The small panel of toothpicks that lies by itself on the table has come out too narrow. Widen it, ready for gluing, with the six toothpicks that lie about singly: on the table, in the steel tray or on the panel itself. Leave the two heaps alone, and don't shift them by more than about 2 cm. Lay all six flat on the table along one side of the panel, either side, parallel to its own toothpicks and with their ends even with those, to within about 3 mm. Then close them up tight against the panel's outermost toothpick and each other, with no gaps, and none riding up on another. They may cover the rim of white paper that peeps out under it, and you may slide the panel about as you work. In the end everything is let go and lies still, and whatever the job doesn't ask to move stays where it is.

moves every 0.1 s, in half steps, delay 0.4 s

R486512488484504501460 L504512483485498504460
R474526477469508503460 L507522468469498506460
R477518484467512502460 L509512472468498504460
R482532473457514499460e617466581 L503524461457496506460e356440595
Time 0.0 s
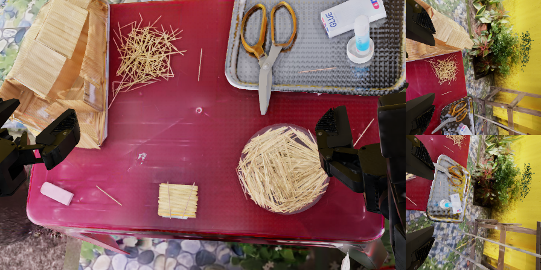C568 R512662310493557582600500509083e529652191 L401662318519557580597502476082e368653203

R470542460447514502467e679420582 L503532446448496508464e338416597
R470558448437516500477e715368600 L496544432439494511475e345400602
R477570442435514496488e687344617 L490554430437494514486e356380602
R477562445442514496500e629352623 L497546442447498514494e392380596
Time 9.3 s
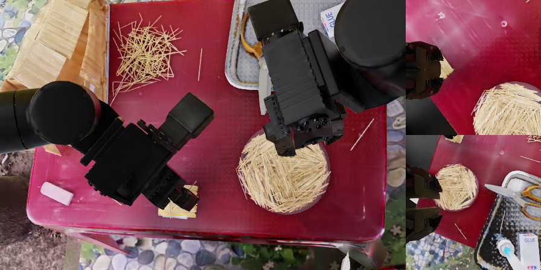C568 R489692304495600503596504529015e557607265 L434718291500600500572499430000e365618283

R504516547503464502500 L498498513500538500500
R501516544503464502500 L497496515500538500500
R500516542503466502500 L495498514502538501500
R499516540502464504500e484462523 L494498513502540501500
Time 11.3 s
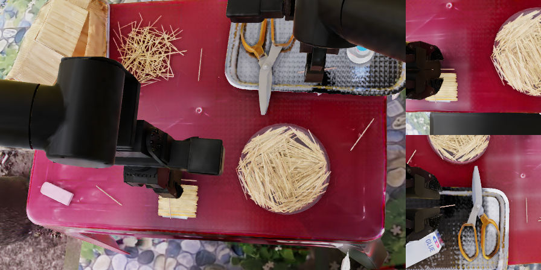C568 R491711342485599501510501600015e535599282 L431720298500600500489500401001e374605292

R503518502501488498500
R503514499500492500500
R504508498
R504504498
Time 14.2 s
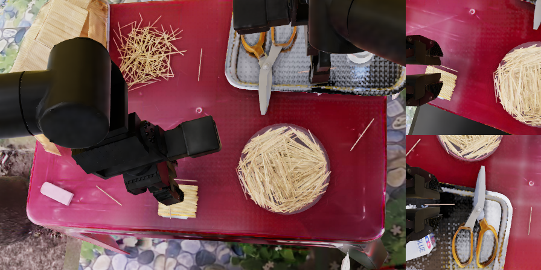C568 R491716343484599499497500600015e533602282 L430717296500600501526501404014e369613287

L495500494500460500500
L494500491500460500500
L495500489498462499500
L495500489498462499500
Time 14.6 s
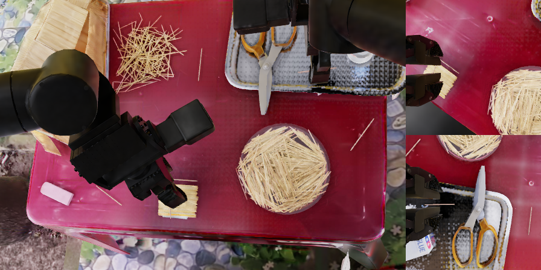C568 R491716343484599499497500600015e533602282 L430717295500600500552500415014e366615285

L495500489500462500500
L496500488500462500500e476526469
L496500488498462499500e477526467
L498500489498460499500
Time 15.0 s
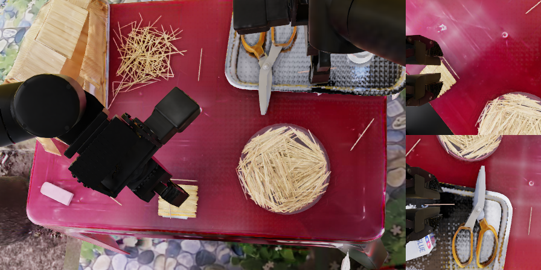C568 R491716343484599499497500600015e533602282 L429717294500600501575500433014e360618280

L497500491498460499500
L496500488498462499500
L494500488499462502500
L496500488497462501500
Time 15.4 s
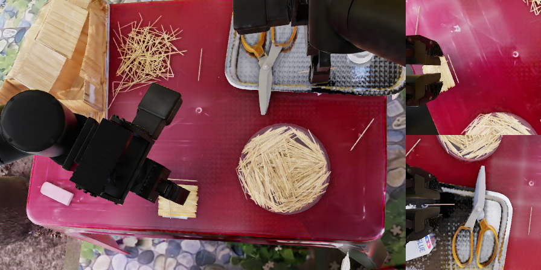C568 R491716343484599499497500600015e533602282 L428717292500600501589500454014e356621275

L498500489498462499500
L494500488500464500500
L494500484500464500500
L495500489500480500500
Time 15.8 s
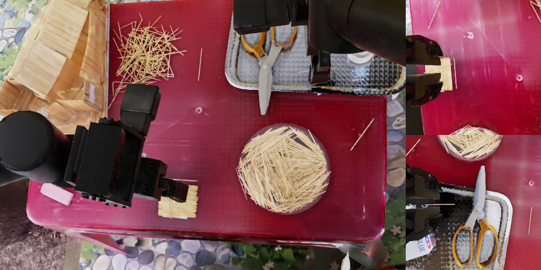C568 R491716343484599499497500600015e533602282 L427717291500600501599500484014e351625269

L499500494
hold
hold
hold
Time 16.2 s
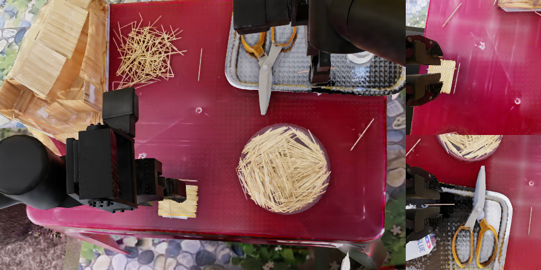C568 R491716343484599499497500600015e533602282 L427717289500600500600500510014e349627265

L499504502
L499510502
L500514500
L499514497
L499512497
L499508497e502492511
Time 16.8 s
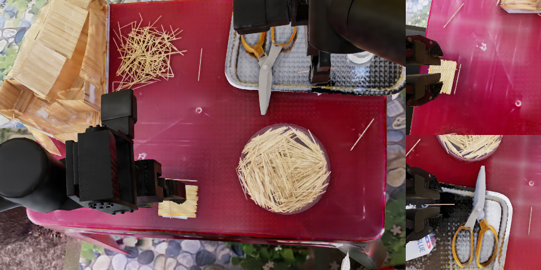C568 R491716343484599499497500600015e533602282 L427718289500600501599500511014e348627264

L499506497e502490511
L498504499
L500506500
L500506500
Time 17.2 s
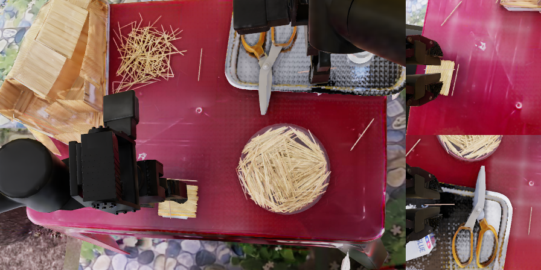C568 R491716343484599499497500600015e533602282 L426720289500600501599500511014e349628264

L500500500
hold
hold
hold
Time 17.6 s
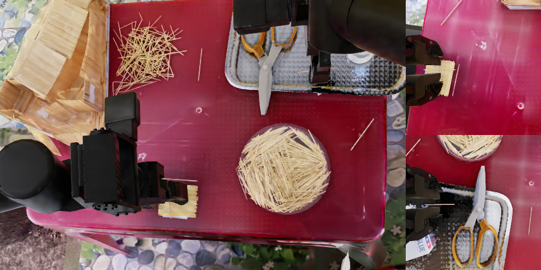C568 R491716343484599499497500600015e533602282 L426721289500600501599500510014e349627265

L500502500500500500486
L500502500500500500486
L498502499500500500491
L499502497
L499504497
L499504497
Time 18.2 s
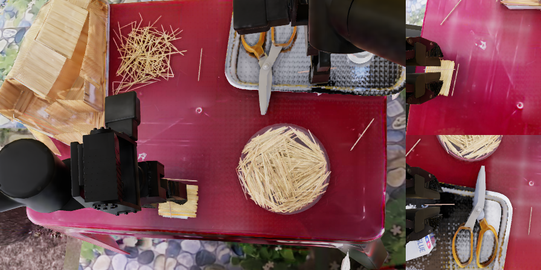C568 R491716343484599499497500600015e533602282 L427721289500600501599500510006e349627265

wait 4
L500494500500510500508
L501484503500520500500
L502484508500530500500
L504490512500534500500
L504494512500538500500
L505494511500540500500
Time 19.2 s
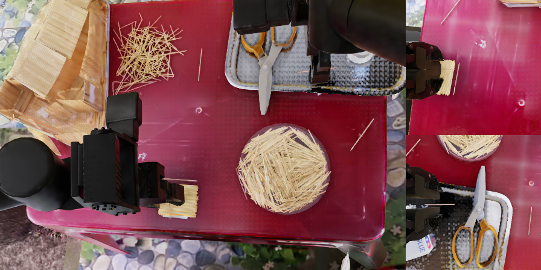C568 R491716343484599499497500600015e533602282 L427720289500600501600500508000e349626266

L503494514502538501500
L504494512502538501500
L503496514502538501500
L504498515502540501500
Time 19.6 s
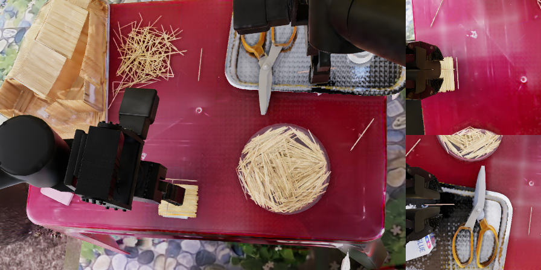C568 R491716343484599499497500600015e533602282 L427718290500600500598500480001e352623271

L504498515502540501500
L504496512500538500500
L504498512500538500500
L503498514503538499500
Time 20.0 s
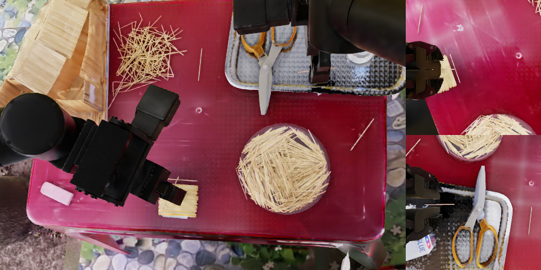C568 R491716343484599499497500600015e533602282 L428718292500600500588500453001e356620276

L503498514503540499500
L504498512502540501500
L504498512502538501500e527498514
L504498512502538501500e524496511
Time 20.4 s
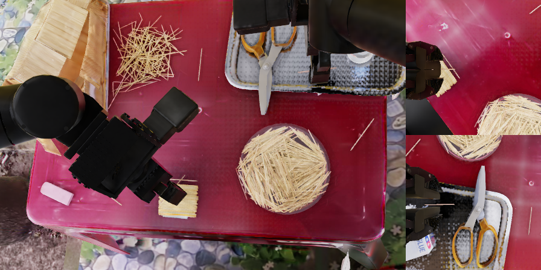C568 R491716343484599499497500600015e533602282 L429718293501600500571499430001e361617281

L505498513500538500500
L506496512502540501500
L504498512502540501500
L505500511502540501500
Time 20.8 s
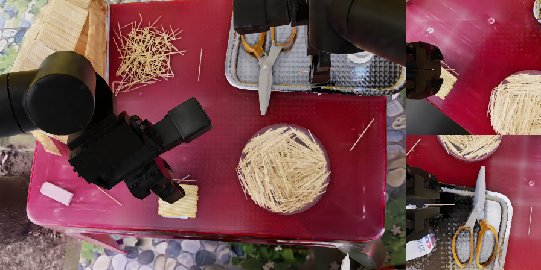C568 R491716343484599499497500600015e533602282 L429718295501600500549500413001e366615284

L503500514503540499500
L503500509503540499500e517456521
L500504510502538501500e518458520
L499508509502538501500
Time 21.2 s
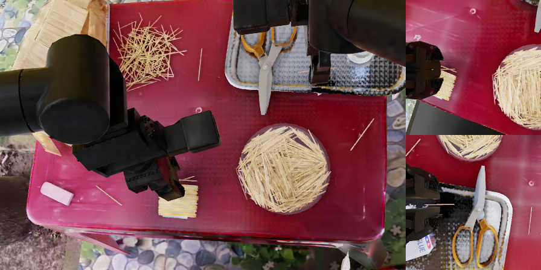C568 R491716343484599499497500600015e533602282 L431718297501600499522499403001e370612287

L498508506502522501500
L499506502502506501500
hold
hold
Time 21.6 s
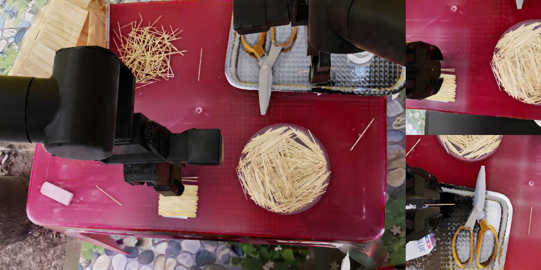C568 R491716343484599499497500600015e533602282 L432719299501600499495499400001e373606291

hold
hold
R499506502
R501512503
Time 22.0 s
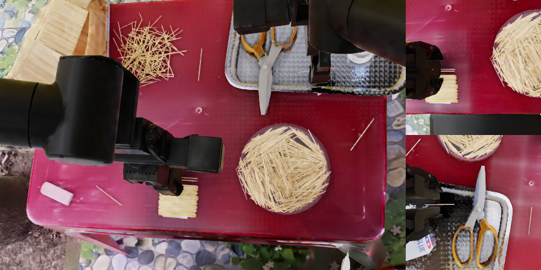C568 R491716343484599499497500600015e533602282 L431720299501600500489500401001e374604292

R499510502
R497510501
R497512501
R497512501
R499508502
R499504502
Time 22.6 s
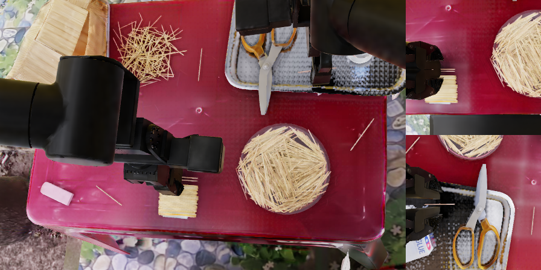C568 R492718343484599499497500600015e533603282 L431720299501600500488500401001e374604292

R499504502
R497506501
R497506501
R497506501
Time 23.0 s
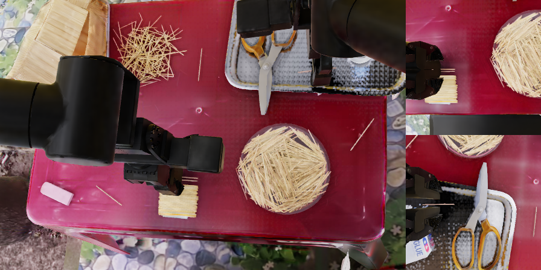C568 R492720343484599499497500600015e532605282 L431720299501600500488500401001e374604292

R498506503
R497506501
R497504501
R497506501
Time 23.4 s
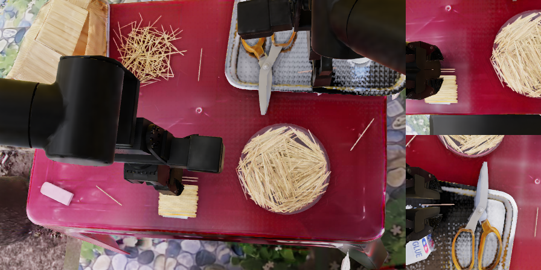C568 R492721343484599499497500600015e531605282 L431720299501600500488500401001e374604292

R497508501
R500500500
R500500500
hold
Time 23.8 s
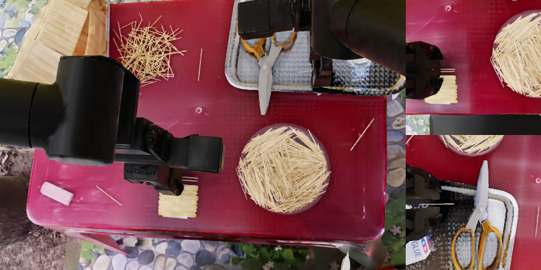C568 R492721343484599499497500600015e531606282 L431720299501600500488500401001e374604292

hold
R500502500500500500485
R500502500500500500485
R500502500500500500491
hold
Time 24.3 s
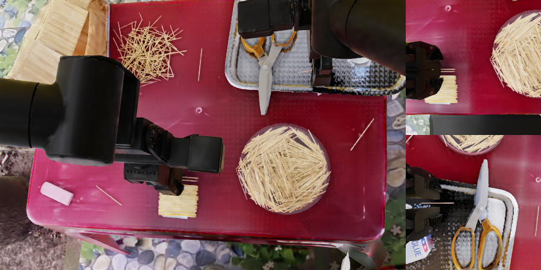C568 R492721343484599499497500600015e531606282 L431720299501600500488500401001e374604292

hold
hold
hold
hold
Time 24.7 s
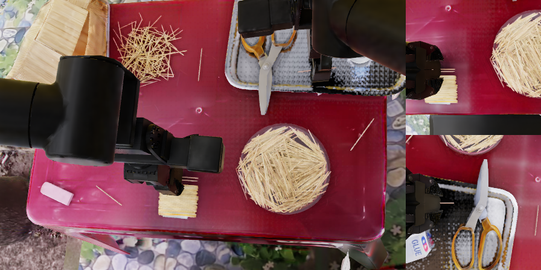C568 R492721344484599499497500600000e531606282 L431720299501600500488500401001e374604292

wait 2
R499502497500500500508 L500500500500500500514
L500500500500500500506
hold
L500502500
R496478495 L500500500
R492452494 L498500499500500500505
R470446487502502501500 L488492496500504500512
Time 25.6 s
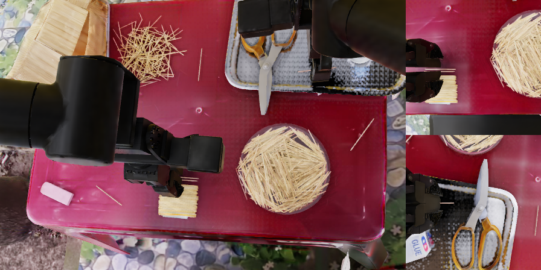C568 R492721344484599500497500600000e531606282 L431720299501600500488500401007e374604292

R451456473502504501500 L479486495500508500511
R440466463 L475484497499508502508
R439476465501502503500 L465488495499512502500
R439488465 L453494494500518500500
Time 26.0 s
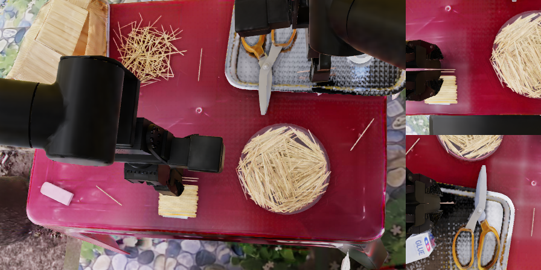C568 R491716342485599499498500600000e533603282 L431720299501600500488500401005e373604292

R434494459500502500500 L444498490502520501500
R450496470 L461498493502514501500
R452496471499502502500e490518500 L462498491499514502500
R448496466e488522499 L454498493499518502500
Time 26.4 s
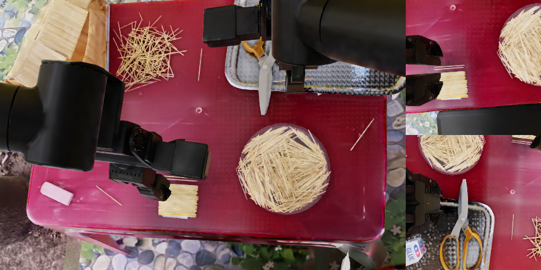C568 R481711335484599500501500600000e534599283 L426717298501600500480500402014e369599291

R430496454499502504500 L442500492499520502500
R450496470 L461500493500512500500e472486488
R456496472 L460500492502512501500e470488487
R446496465500504500500 L455500488499518502500
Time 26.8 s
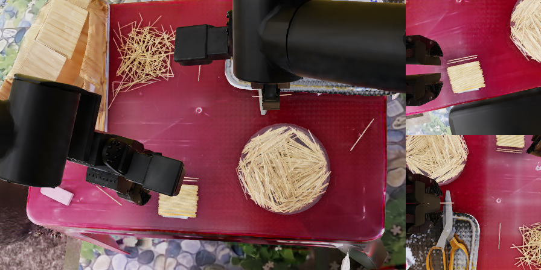C568 R472711329485599501504500600000e531601283 L418717297501600500468500405014e363594290

R427496454 L443500487499520502500
R452496471 L462498495500512500500
R458496473501502503500 L462500491499512502500
R450496468502504501500 L460502492499516502500
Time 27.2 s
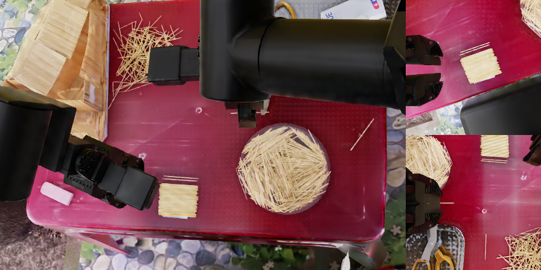C568 R462711322485599501505500600000e527604283 L410717295501600501457501410014e357590288

R428496453499502502500 L447504488499516502500
R451496469e469526496 L464504492500510500500
R456500472499502502500e471528492 L483502496
R450502468500504500500
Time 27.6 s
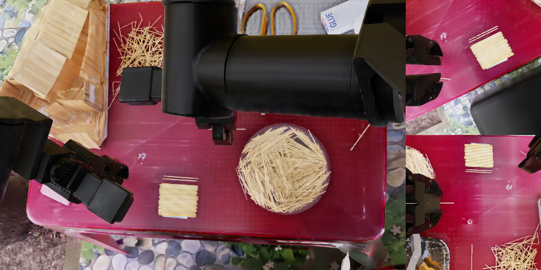C568 R452711315485599502507499600000e522608284 L402717294501600500447501415014e353586285

R436500458
R456500472499504502500
R474514485
R482524490e484504499
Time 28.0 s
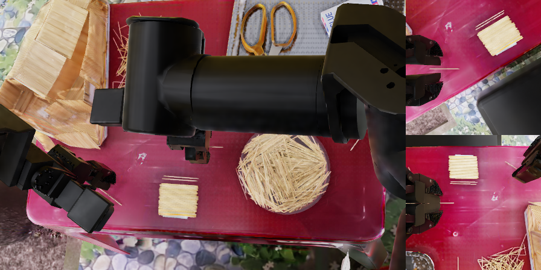C568 R444711309485599502509499600000e516613283 L396718293501600500442501419014e351584284

R486524493e487500501
R494520498
R492516497
R493514495500502500500
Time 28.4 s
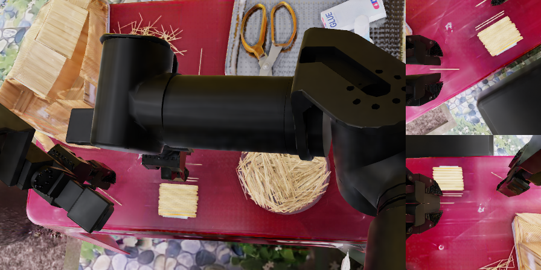C568 R434713302484599501510500599000e508618281 L396718293501600500442501419014e351584284

R492512497
R491510499
R491508499
R496508499
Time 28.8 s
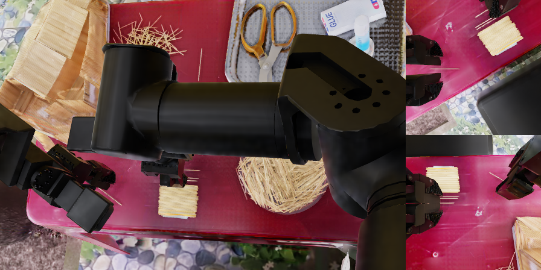C568 R433718301485599502511500599000e506619281 L396718293501600500442501419014e350584284

R497506501e499492504
Re499490504
R501498506
R499498504
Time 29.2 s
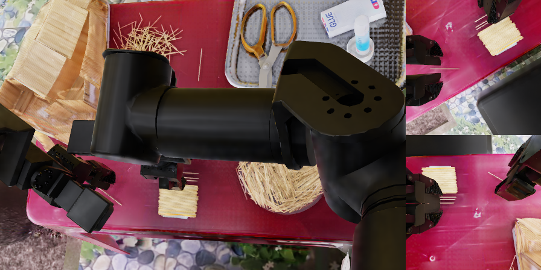C568 R432720301485599502511500599000e505620280 L396718293501600500442501419014e350584284

hold
hold
L501504498
L501510498
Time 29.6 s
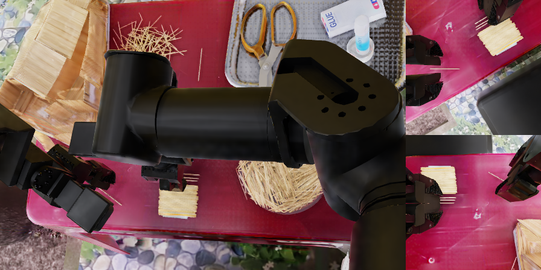C568 R432720300485599502511500599000e504620280 L396718293501600500442501419014e350584284

L501514498
L502514501
L502512501
L502508501
L503506502
L502506504
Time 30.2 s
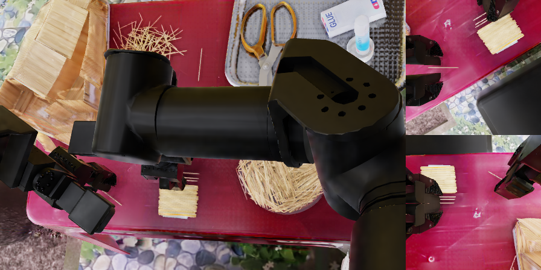C568 R432720301485599502511500599000e504620280 L396720292501600500442500419014e351585284

L502506504
L500500500
hold
hold
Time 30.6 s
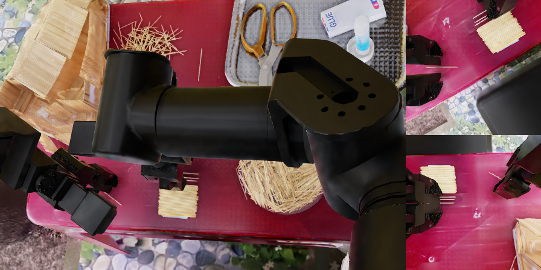C568 R432720301485599502511500599000e504620280 L396721292501600500442500419014e351586284

hold
L501500503500500500485
L501502503500500500485
L501502503500500500490
hold
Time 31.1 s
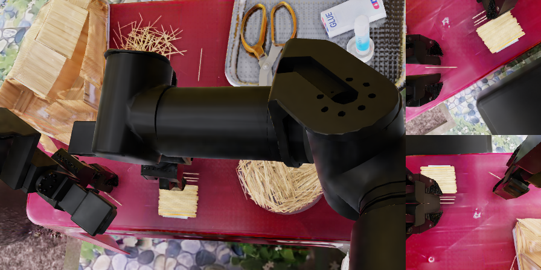C568 R432720301485599502511500599000e504620280 L396721292501600500442500419016e351586284

hold
hold
R498500499 L500502500500500500508
R497500498
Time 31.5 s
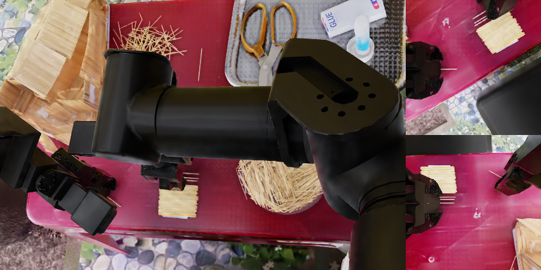C568 R432720301485599502511500599000e504620280 L396721292501600500442500419000e351586284

R498500499499500502514
R500500500499500502506
hold
R502502501
hold
R502500501500500500505
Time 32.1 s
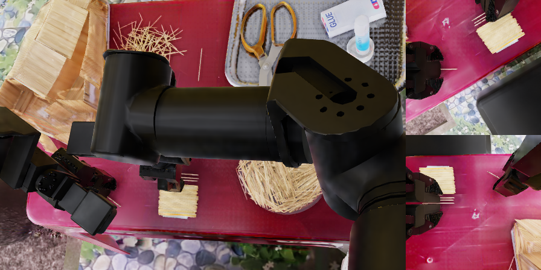C568 R431720300484599501511500599005e504620280 L396721292501600500442500419000e351586284

R507474500500494500512 L509488504500494500500
R512450501500488500511 L522474508500490500500
R533452508502482501507 L543478512500486500500
R557470513502476501500 L554488518500480500500
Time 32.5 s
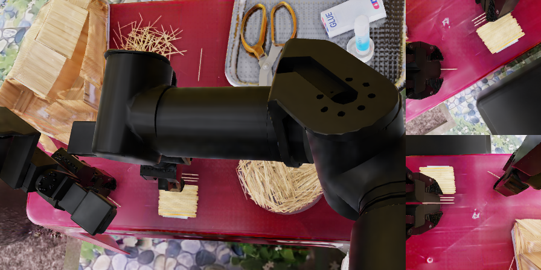C568 R431720300484599501511500599003e505619281 L396721292501600500442500419000e351586284

R573480514501474498500 L559494514501480498500
R570488512501474498500 L557496515501480498500
R570496512501474498500 L556498514498480499500
R575500508501476498500 L557500515500480500500
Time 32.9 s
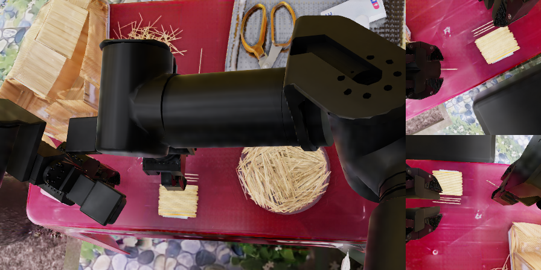C568 R436713301483599500501501600013e511613283 L401718294500600499449500414000e353586285

R550500505501484498500 L539500510501486498500
R550500505498484499500 L541500507499486497500e517530504
R558500508500478500500e548478490 L544500514500482500500
R579502516501478498500e557476484 L559500514500480500500
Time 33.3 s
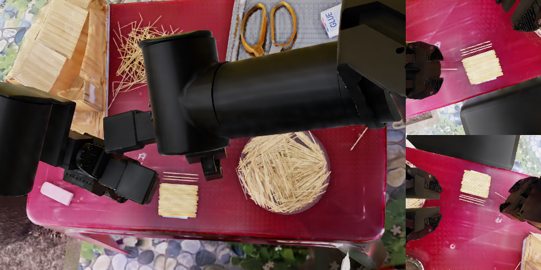C568 R450711304484599497483500599014e523603285 L412717297500600500463500407000e359592288

R548502501498484499500 L540500508498486499500
R548500504500484500500 L536506508499488497500
R558498508499478502500 L536510511500484500500
R579500513498478499500 L546512507500484500500
